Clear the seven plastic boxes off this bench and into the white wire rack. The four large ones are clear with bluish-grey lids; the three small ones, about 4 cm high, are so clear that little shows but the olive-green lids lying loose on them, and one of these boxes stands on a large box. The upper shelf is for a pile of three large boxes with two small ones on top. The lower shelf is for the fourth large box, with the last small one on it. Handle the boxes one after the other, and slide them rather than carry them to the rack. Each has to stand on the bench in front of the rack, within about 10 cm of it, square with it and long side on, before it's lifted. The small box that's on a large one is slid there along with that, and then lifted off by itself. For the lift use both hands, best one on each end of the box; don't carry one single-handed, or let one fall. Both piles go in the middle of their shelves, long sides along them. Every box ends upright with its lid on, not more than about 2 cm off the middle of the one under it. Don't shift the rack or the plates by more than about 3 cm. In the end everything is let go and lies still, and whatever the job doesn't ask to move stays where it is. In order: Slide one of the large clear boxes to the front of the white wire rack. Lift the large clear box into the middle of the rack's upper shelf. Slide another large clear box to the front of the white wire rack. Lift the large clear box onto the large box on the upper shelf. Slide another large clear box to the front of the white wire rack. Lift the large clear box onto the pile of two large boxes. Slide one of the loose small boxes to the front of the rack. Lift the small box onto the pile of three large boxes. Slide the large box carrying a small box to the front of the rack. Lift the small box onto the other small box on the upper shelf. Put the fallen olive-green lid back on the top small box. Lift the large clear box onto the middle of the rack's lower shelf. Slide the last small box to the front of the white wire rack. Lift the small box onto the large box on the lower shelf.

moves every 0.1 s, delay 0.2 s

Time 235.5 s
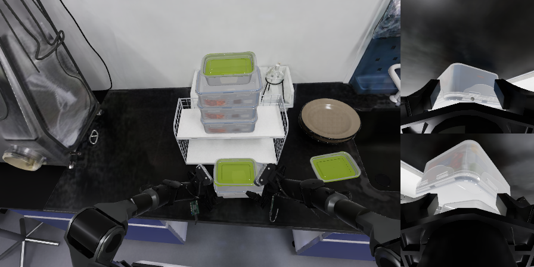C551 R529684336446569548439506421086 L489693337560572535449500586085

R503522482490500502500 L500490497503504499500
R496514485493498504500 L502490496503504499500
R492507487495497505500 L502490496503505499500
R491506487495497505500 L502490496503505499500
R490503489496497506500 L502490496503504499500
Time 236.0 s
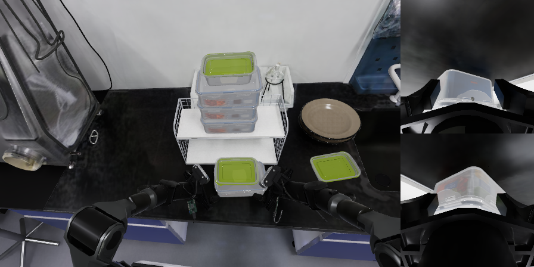C551 R533689335451574546436505423086 L488693338559572536449500586085

R491501492497498505500 L502491497502502498500
R493499495498498504500 L501494499
R496499498 L500497499
R498499499
hold
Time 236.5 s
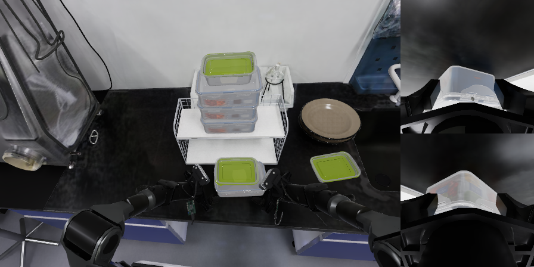C551 R531690332446573542438499422086 L488691336562571535452499588085

hold
hold
R501490501501500499500 L499490502501499501500
R502479501501501498500 L497479503
R503469503502502499500 L497471505502497501500
R503462506504503499500 L497467507502496501500
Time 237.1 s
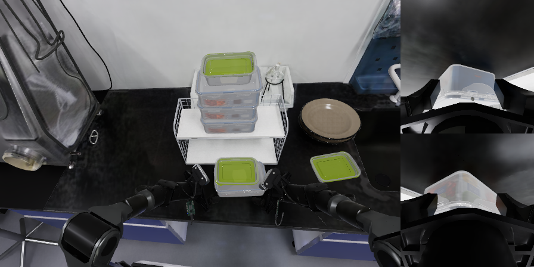C551 R531689331446574540438498422086 L488688336562571535452498588085

R502471506504503499500 L498477506502497501500
R501482505503502499500 L498488506501497501500
R500490505503501500500 L500496506502499500500
R499492507503499501500 L502498506502500499500
R493492509505494504500 L510498505503507495500
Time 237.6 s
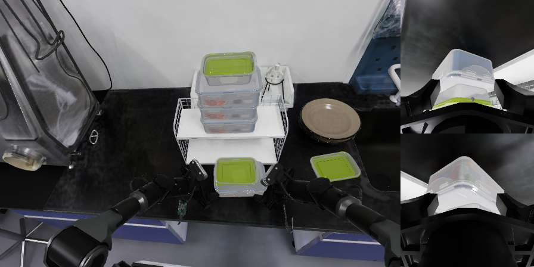C551 R531681331447574541438498422086 L488680336561570536451498587085

R488492511506490506500 L518498504504512491500
R487495511506491506500 L519500505504511492500
R487497510505494505500 L518501506503507494500
R488499508504498503500 L515503505502502497500
R489499507503500502500 L514504503
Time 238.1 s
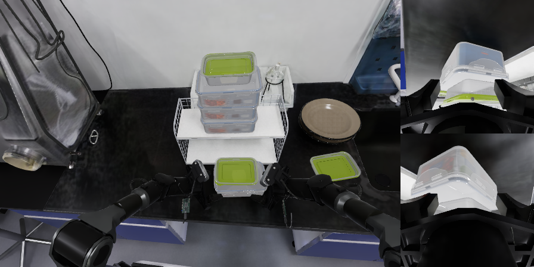C551 R527681332438569537448498415086 L493680335571564529463498593085

R487498507 L515503503
R486497507 L515503504
R487496507 L514501504
R489496507502502500500 L512501504
R490494505501501501500 L511499502499500499500
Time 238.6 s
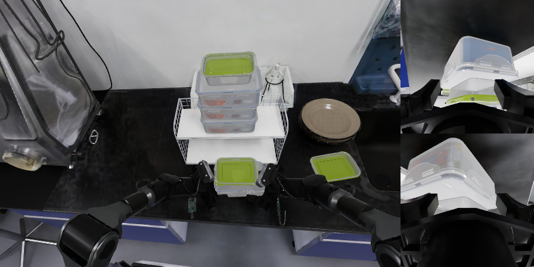C551 R523681332436568536450499414086 L498681334573563528465498594085

R490493502501500502500 L511498500499501498500
R488492500501499503500 L511497497499502497500
R486492497501497503500 L513496494499504497500
R487492497501497503500 L512496495499504497500
R487492497501498503500 L512496495499504498500
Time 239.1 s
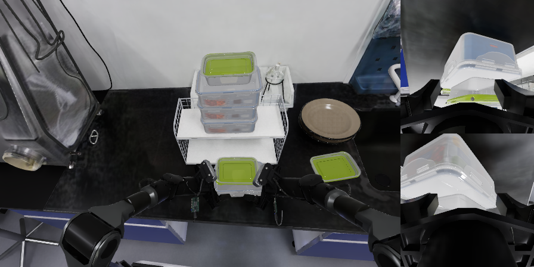C551 R522681332436568536449498414086 L499680335573562529464499593085

R487491497501498503500 L512496495499504498500
R487491497501498503500 L511496495499504497500
R487492497501498502500 L511496495499505497500
R487492497501498502500 L511496495500505498500
R490493498501499502500 L508498497500504499500
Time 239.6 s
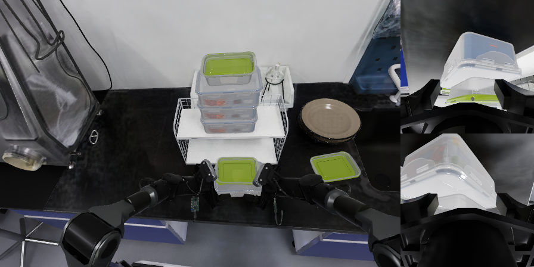C551 R522681333436568537448498414086 L499680335573562528464499593085

R493495499501499501500 L505500497500503500500
R496497499501499500500 L502502499500501501500
R499498500501499499500 L499504500500500502500
R499498500 L499503500
R499498499 L500503499
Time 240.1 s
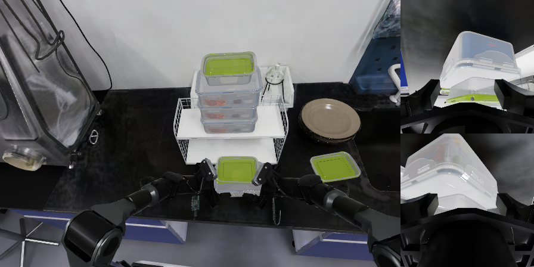C551 R522681333437568538446498416086 L500681336573563528464499593085

R499498499 L500503499
R499498499 L500503500
R499498499 L500503500
R499498499 L500503500
R499498499 L500502499
R499498500 L500502499
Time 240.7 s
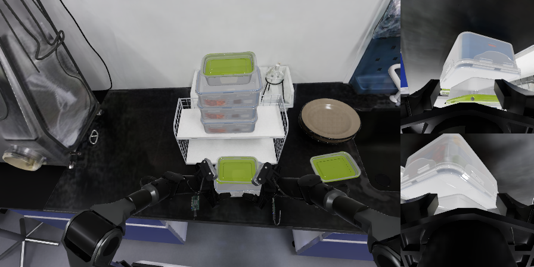C551 R522681333438568538446498416086 L499681336572563528465499594085

hold
hold
hold
hold
R500491501501501500500 L499493500500499500500
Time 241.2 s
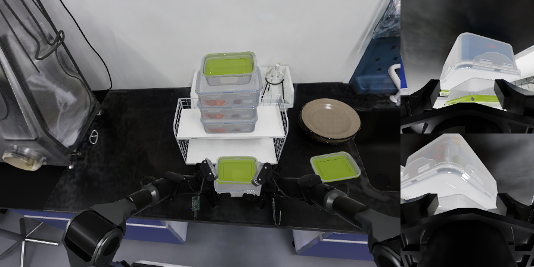C551 R522681333438568538447499415086 L499681336572563528464498593085

R500483501501502500500 L498484501501498500500
R501473501501503503500 L498473501501497497500
R502468502501504505500 L499462503502497494500
R503462501500504509500 L499451504502497491500
R503458500500504511500 L499445504502496488500
R503454500499504513500 L499440504501496487500
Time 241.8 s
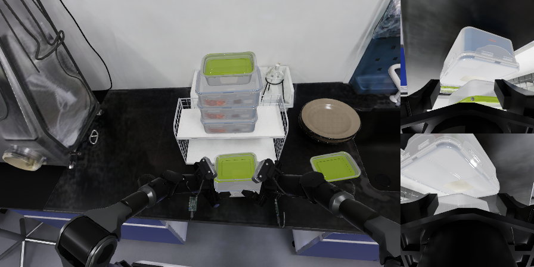C551 R521668333434563541446498416086 L499672335574561529462502592085

R504453502499504514500 L499438505501496486500
R504452503499504514500 L499437506501496485500
R504452505499504514500 L499437507501496485500
R504452506498505515500 L499437507501496485500
R504452507498505515500 L498436507501496485500
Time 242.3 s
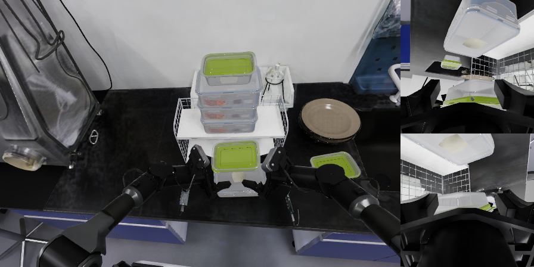C551 R521648332425550543446492416086 L499653336581549531461508592085

R503453503498503514500 L498438502501498486500
R502454499498500513500 L498440496501501487500
R502456495498498511500 L498442491501503489500
R501458494498498510500 L499443488502504490500
R501474498497500508500 L499458492501502492500
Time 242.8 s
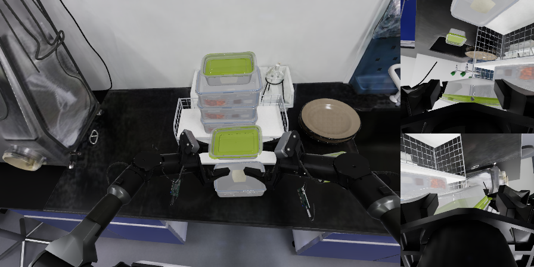C551 R521625330417537541451486414086 L499630334588537528465514593085

R501489504497502506500 L501472497501500493500
R501500509496503505500 L502482501501498494500
R501502511496504505500 L502484503501498494500
R501502511496504505500 L502484504501497493500
R501502512496505505500 L502484504501497493500
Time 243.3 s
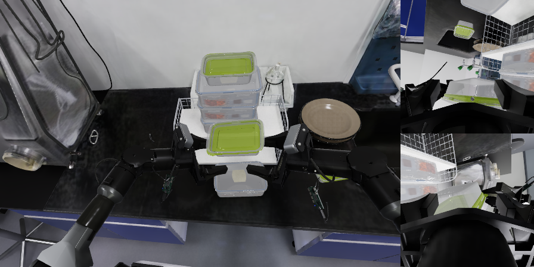C551 R521620327415535539454485412086 L498626332590537525468514594085

R501503511496504504500 L502485504501497494500
R501504510497504503500 L502488503502498496500
R501505509497503502500 L501490503502498496500
R500504508497503502500 L501491503501498496500
R500504506498502502500 L501493502501499497500
